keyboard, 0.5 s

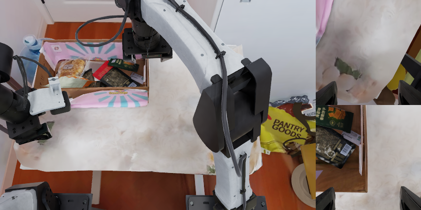R -26 529 382, -1 99 15, 100 0 6, 68. L -275 559 213, 15 99 7, 41 0 -91, 65. Camera 707, 0 91 42, 100 0 0

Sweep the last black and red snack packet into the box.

esc
